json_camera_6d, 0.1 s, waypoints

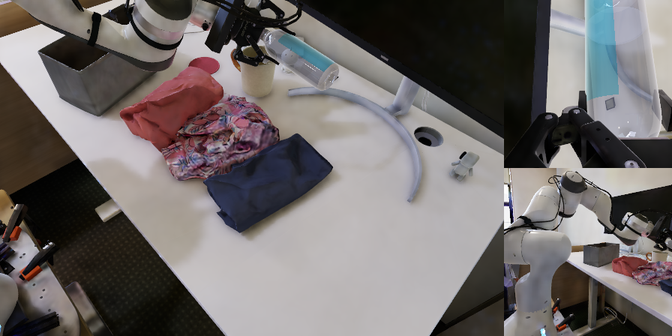R 72 -275 774, 86 31 40, -47 78 42, 65. Camera 582, 3 -63 -78
{"arm": {"position": [0.072, -0.275, 0.774], "rotation": [0.183, 0.548, -0.816, -0.472, 0.777, 0.416], "gripper": 0.065}}

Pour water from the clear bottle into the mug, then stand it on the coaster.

{"arm": {"position": [0.071, -0.273, 0.778], "rotation": [0.241, 0.740, -0.627, -0.659, 0.600, 0.455], "gripper": 0.025}}
